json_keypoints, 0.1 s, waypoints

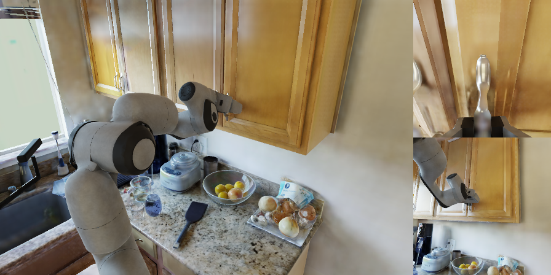R 641 147 605, 90 9 -42, 10 -100 -1, 13. Camera -247 -493 938, 70 59 -40, 64 -77 0
{"arm": {"points": [532.4, 136.3, 655.8, 638.9, 163.6, 605.1, 642.1, 130.4, 604.9]}}

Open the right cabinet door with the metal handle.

{"arm": {"points": [514.6, 134.8, 655.1, 622.0, 156.9, 605.0, 624.2, 132.8, 604.9]}}
